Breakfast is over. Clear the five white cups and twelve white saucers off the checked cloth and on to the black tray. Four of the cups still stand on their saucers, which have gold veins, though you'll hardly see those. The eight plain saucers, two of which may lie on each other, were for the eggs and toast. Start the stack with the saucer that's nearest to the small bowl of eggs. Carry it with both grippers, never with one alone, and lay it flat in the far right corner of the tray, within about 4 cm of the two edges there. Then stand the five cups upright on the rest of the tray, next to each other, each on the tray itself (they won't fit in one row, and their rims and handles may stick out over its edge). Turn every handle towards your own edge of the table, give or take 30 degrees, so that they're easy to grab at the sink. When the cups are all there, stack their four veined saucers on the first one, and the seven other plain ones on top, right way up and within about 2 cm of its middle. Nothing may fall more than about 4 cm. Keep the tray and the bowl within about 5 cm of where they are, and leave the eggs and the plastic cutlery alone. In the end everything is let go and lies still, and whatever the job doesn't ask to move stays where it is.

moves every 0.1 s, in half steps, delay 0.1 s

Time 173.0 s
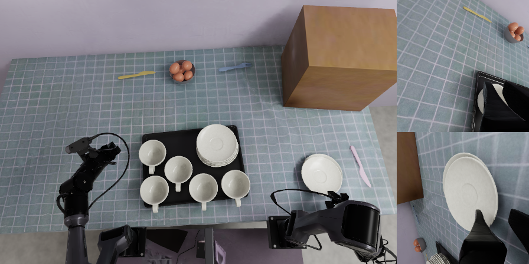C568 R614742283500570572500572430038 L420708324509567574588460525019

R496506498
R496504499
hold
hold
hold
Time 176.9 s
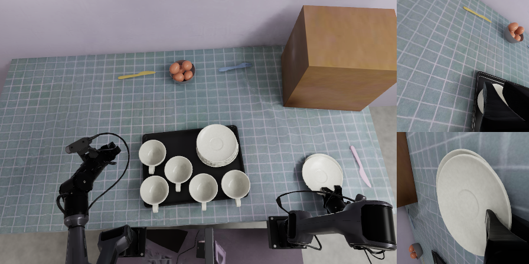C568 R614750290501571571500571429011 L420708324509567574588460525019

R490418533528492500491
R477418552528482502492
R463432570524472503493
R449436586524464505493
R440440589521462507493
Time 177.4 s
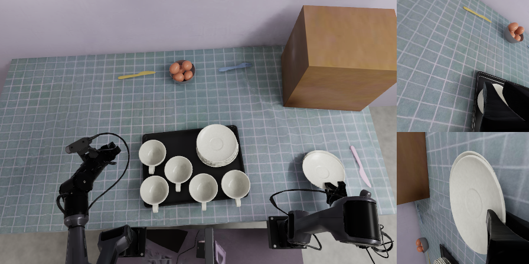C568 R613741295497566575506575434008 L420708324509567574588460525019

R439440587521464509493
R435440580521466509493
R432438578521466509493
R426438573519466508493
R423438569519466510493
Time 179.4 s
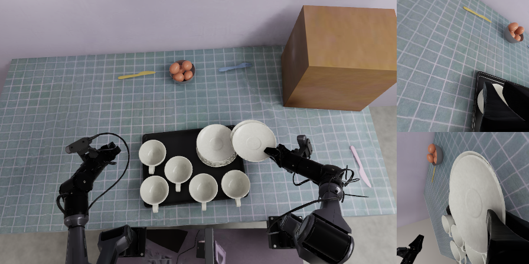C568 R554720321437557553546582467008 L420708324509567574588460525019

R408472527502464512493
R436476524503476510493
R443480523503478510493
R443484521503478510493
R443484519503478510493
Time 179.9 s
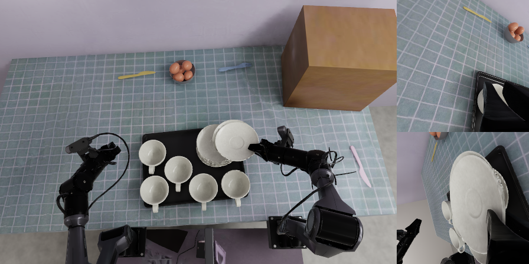C568 R541721324428557540551582474008 L420708324509567574588460525019

R448484516503480510493
R456482513503482510493
R460480511503484510493
R465478510505486511493
R465478508505486511493
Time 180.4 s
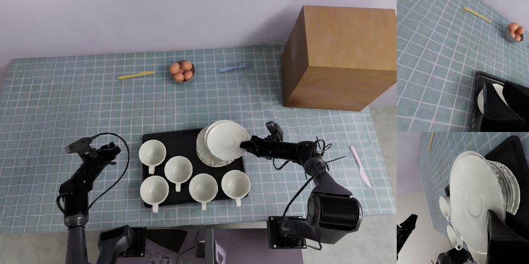C568 R534724327425558532554581478008 L420708324509567574588460525019

R471474506505488511493
R471474504505488511493
R471474504505488511493
R469476504503488510493
R473472503503490510493
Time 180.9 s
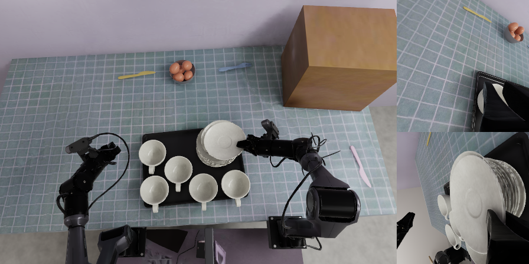C568 R532726328424559528555581480008 L420708324509567574588460525019

R478470501504492513493
R480468499504494513493
R480470497502494512493
R480470497502494512493
R482468498502494512493
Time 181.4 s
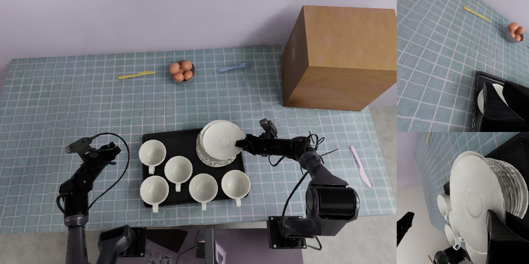C568 R531726329424559528555581480008 L420708324509567574588460525019

R482470496503494510493
R486476496503494508493
R491484495501496506493
R496490498
R498494500
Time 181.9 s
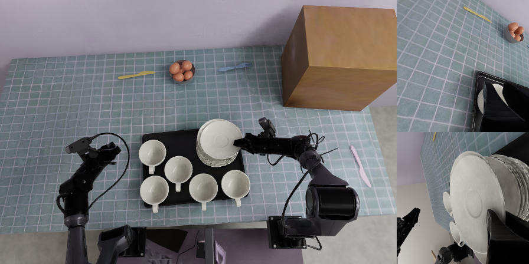C568 R529723328421555526552584482008 L420708324509567574588460525019

hold
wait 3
R500508500
R498514502
R494526501
R492538499
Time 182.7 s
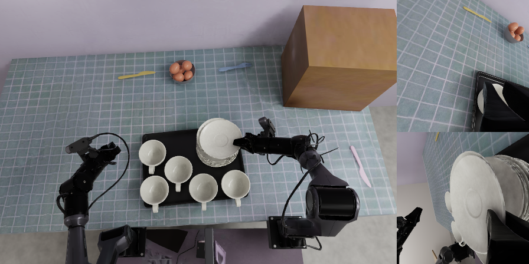C568 R528722329420554527551584484008 L420708324509567574588460525019

R494546497
R498548498
R502540498
R502534496
R503526494
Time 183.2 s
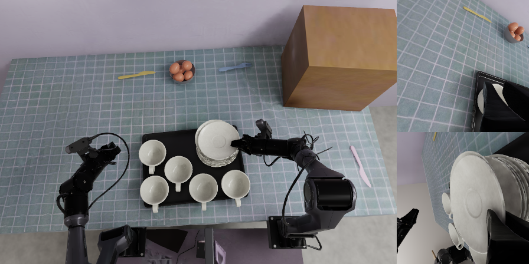C568 R527728329420553527551585484008 L420708324509567574588460525019

R503522492
R501520490495498491514
R500522488492496487511
R501522490489498478507
R503522490488498470500
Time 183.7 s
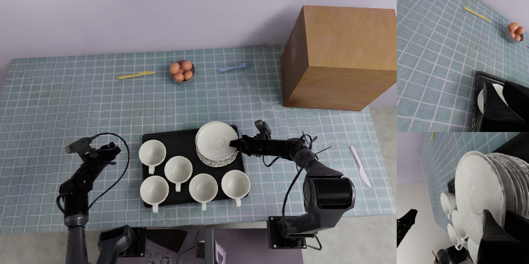C568 R526729329420555526552584482019 L420708324509567574588460525019

R511522493489500462500
R517520496491500459500
R533516494494502465500
R550512490497502473500
R556490489500502482508
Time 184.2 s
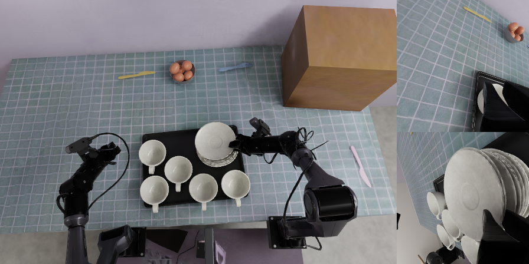C568 R527728327431569521566572479019 L420708324509567574588460525019

R558468489503502488508
R562452486509504489500
R569450483514508488500
R577460480514512484500
R581472480512514483500
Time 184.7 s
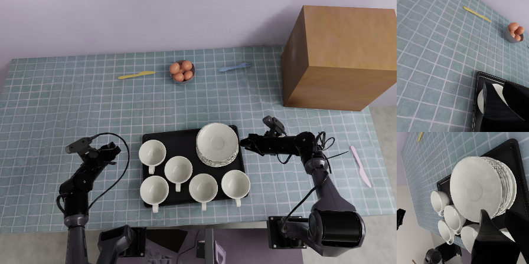C568 R536715325434569528568572483026 L420708324509567574588460525019

R583488478506516481500
R579500478504516482500
R567510480500514484500
R559514483498514486500
R552518486498512486500
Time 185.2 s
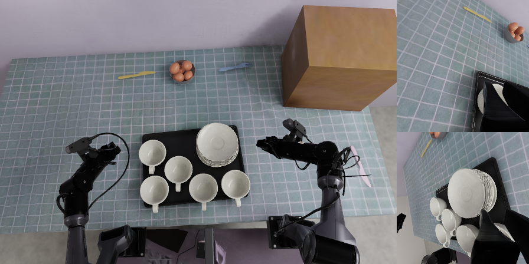C568 R548707322441570540570569483026 L420708324509567574588460525019

R548520490498512486500
R543520491498510488500
R539522493496510487500
R533522492495508489500
R533522494495508489500
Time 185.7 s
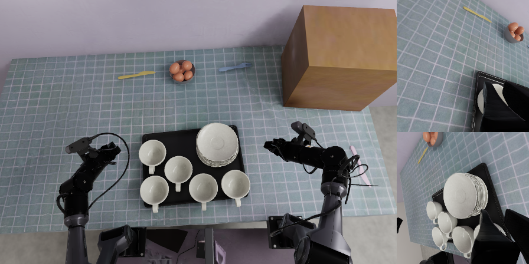C568 R554705320446572544572566480026 L420708324509567574588460525019

R535520494495508489500
R535520496497510490500
R529522496497508492500
R523522497495504491500
R519526496495504493500
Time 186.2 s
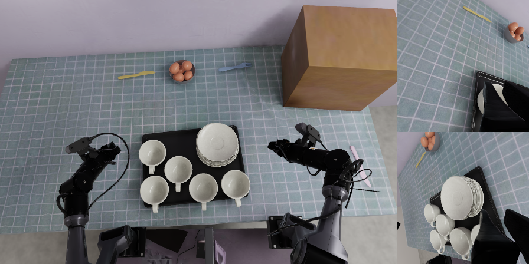C568 R557704319449572546573565479026 L420708324509567574588460525019

R517526496493502493500
R517524496495502493500
R517524496495502493500
R514522498495502495500
R512516502
R509510505
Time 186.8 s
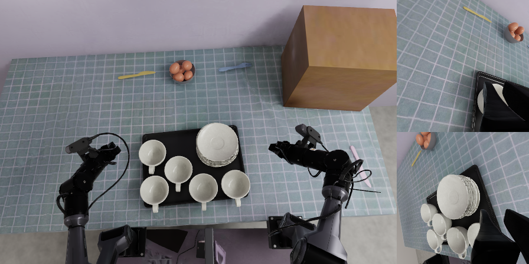C568 R558707318450575544574563477026 L420708324509567574588460525019

R505506505
R503502504
R503500504
hold
hold
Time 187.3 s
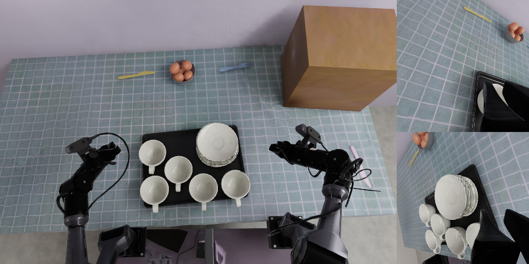C568 R559708318451575544574563476026 L420708324509567574588460525019

hold
hold
hold
hold
hold
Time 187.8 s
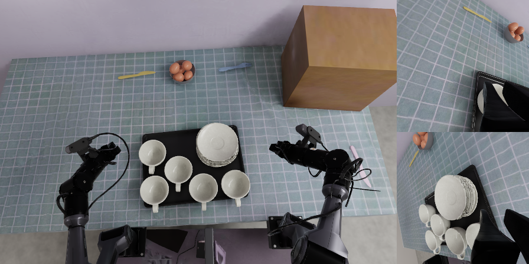C568 R559708318451575544574562476026 L420708324509567574588460525019

hold
hold
hold
hold
hold
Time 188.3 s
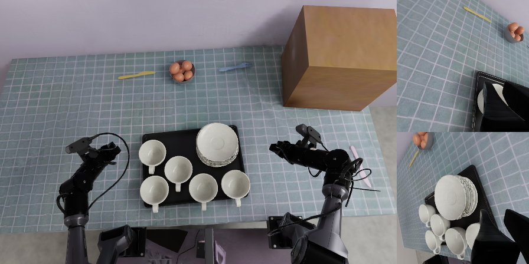C568 R559708318451575544574562476026 L420708324509567574588460525019

hold
hold
hold
hold
hold
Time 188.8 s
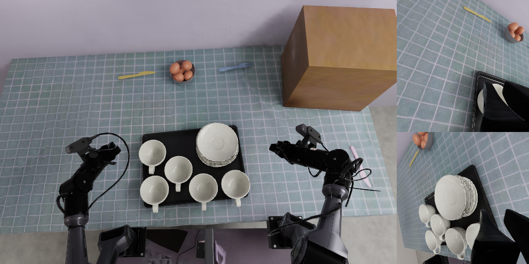C568 R559708318451575544574562476026 L420708324509567574588460525019

done
